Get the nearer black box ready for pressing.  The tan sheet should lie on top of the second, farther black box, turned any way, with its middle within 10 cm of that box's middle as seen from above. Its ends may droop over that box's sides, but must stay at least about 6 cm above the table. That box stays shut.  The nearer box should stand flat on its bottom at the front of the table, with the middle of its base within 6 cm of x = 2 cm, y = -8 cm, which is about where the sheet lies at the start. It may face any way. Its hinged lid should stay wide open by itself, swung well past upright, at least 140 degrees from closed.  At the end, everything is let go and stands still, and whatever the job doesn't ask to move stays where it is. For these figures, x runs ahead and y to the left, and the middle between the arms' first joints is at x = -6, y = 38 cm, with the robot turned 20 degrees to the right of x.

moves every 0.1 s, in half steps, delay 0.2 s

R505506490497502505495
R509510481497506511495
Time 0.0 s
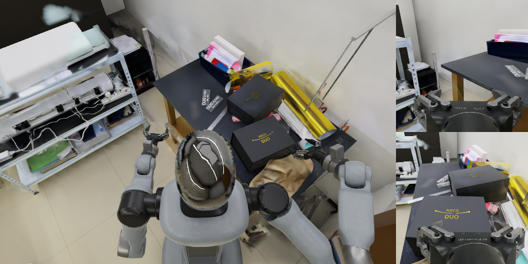C558 R613738384466556576591498542102e615706240 L439778438509527596600502490102e427771275

R516516476496508514500e488466481
R515516474494506514500e493454483
R517520474492506513500
R514512483496506508500
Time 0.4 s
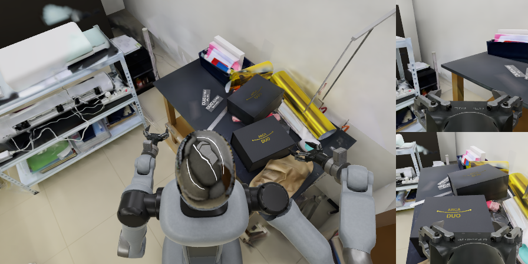C558 R614740381464554576592506540098e613704239 L439778438509527596600502490102e427771275

R512512484497506509495e495470491
R510512480495506512495e495464491
R517520474493506513500
R515516474496506514500
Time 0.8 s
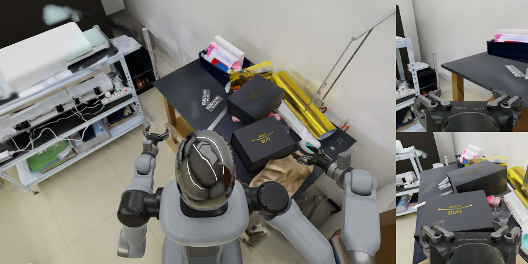C558 R616743377462554576592515536094e612699236 L439778438509527596600502490102e427771275

R517516474496508514500
R512512484496506508500
R512512484495504510500e497482497
R510512480495506512500e497482497
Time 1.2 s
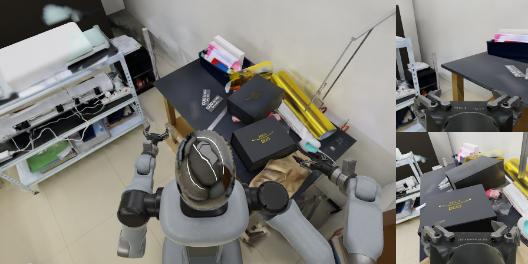C558 R619745372461553576592523531093e610696235 L439778438509527596600502490102e427771275

R515518474493508513500
R513516475496506514500
R515516474496506514500
R514510483497506509500
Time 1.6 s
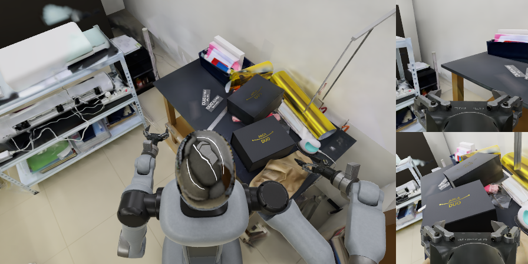C558 R620747368459551575590533527093e609694234 L439778438509527596600502490102e427771275

R512510484497506509491
R510514480495506512491
R515518474494506514494
R515516474494506514500
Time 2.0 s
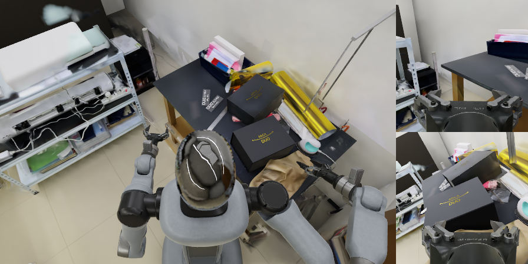C558 R622750365458550576589540523086e608694233 L439778438509527596600502490102e427771275

R517516474493508513500
R511512482496506508500
R509512482497504509495
R510512480496506514495e503488501
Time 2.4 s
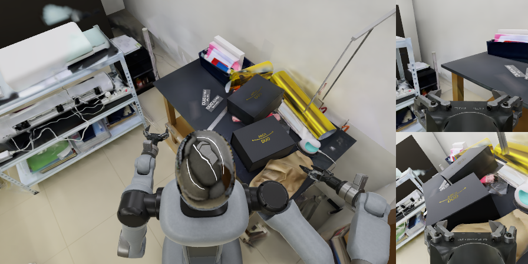C558 R625752360457549576586548518085e607693232 L439778438509527596600502490102e427771275

R515516474494508514500
R515518474493506513500
R515516474494506514500
R511512482497504509500
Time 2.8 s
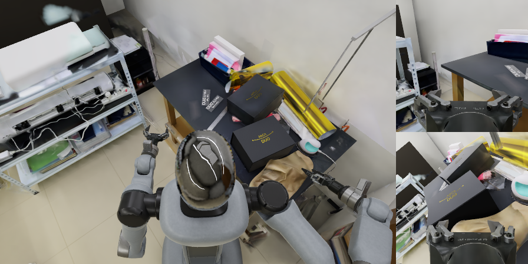C558 R626754357455547576582555514081e607692232 L439778438509527596600502490102e427771275

R510512484497504509495
R509514482495506512495
R514518477494508514500
R513518475494508514500
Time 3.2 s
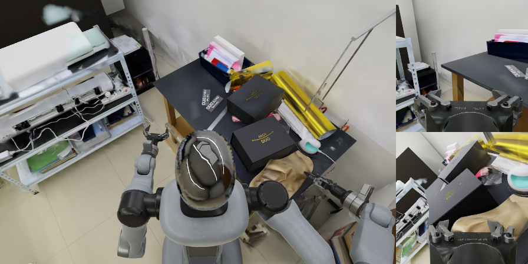C558 R629757352454545577577562510077e607691232 L439778438509527596600502490102e427771275

R514518477494508514500e506486505
R512518477494506514500e509484508
R512522477494506514500
R512522477495508516500
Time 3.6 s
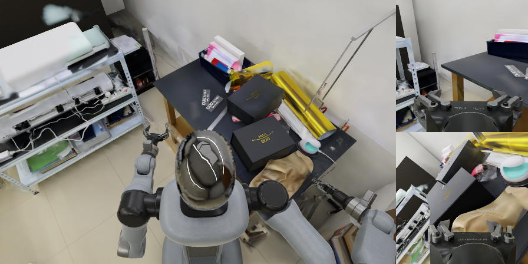C558 R631760348453543577571570504076e608690233 L439778438509527596600502490102e427771275

R510522478493508517500
R508516485495506512500e511488509
R507518487495506512490e514488510
R505526484493506513490
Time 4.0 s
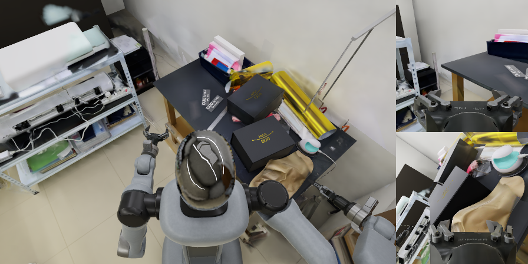C558 R632763344453541578564577498076e609690233 L439778438509527596600502490102e427771275

R507528483494506514493
R506526486495506516500
R507522487496506514500e517492514
R503524491495506512493e517490514
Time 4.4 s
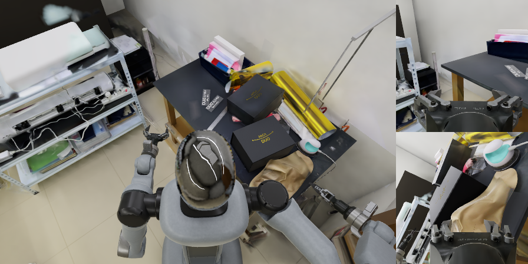C558 R633768341452539579555583492067e611689235 L439778438509527596600502490102e427771275

R501530489493506513493
R501532489494506514495
R501530491494506514500
R502528493494506514500e521498519
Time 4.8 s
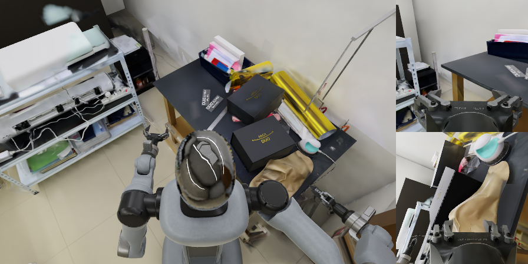C558 R634773339452537580547588487060e614689238 L439778438509527596600502490102e427771275

R501528496496506514494e524494522
R498532492495506512494
R498530492495506512495
R497526497495504512500
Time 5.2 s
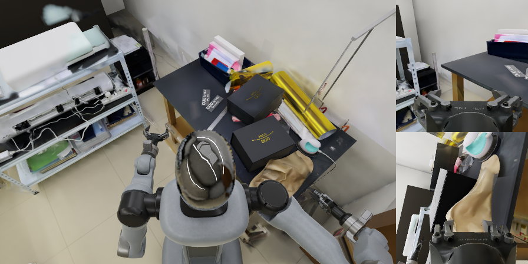C558 R634778338452535581537591483056e617690241 L439778438509527596600502490102e427771275

R498524501495504510500e522496523
R500520500497504509500e524490524
R496520495495502506500
R498518494497502505494
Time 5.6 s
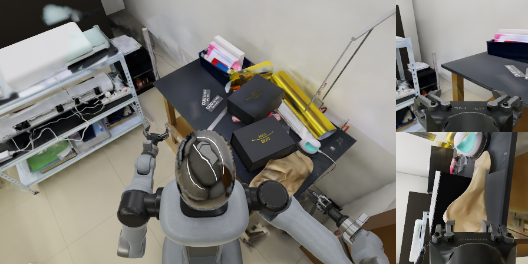C558 R633782338452533581529593480054e619691243 L439778438509527596600502490102e427771275

R499514498498504507494
R500514500498504507495e517496520
R500514500497502505500e520492523
R497516497495500506500
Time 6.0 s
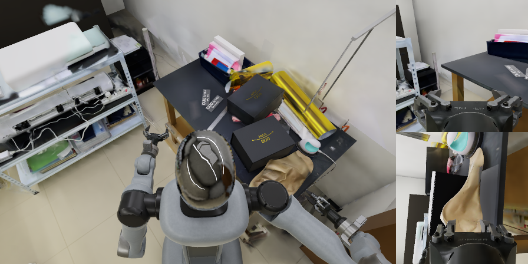C558 R633785338453532582525594478049e621691245 L439778438509527596600502490102e427771275

R499512496
R499510498499502504500
R500510500499502504500
R500512500497502505500e514498519
